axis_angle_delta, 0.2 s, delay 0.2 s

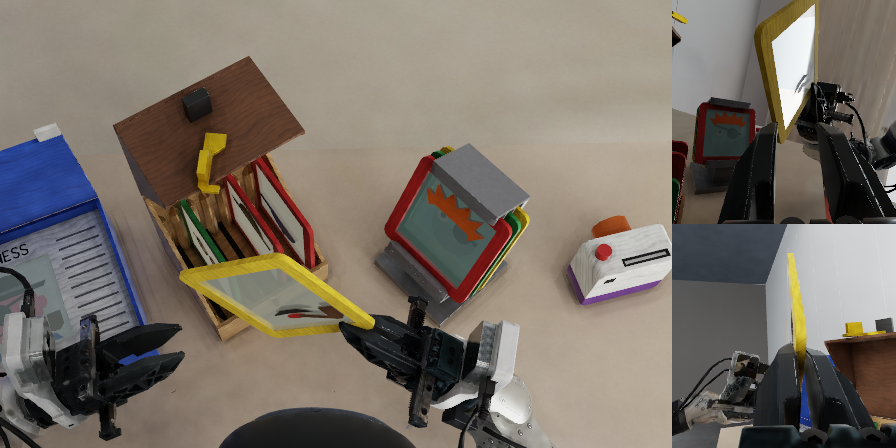R 228 -4 229, 15 80 58, 99 -16 -3, 5. L 210 146 201, 33 -87 36, -94 -27 21, 22. Camera -3 -3 859, 45 3 -89, 7 -100 1

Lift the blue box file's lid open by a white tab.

right position: -1.0 -2.6 0.3; rotation: 0.78 0.47 0.41 17.6; gripper: 0.0
left position: 0.5 -3.5 1.4; rotation: -0.44 -0.12 -0.89 16.5; gripper: 2.4
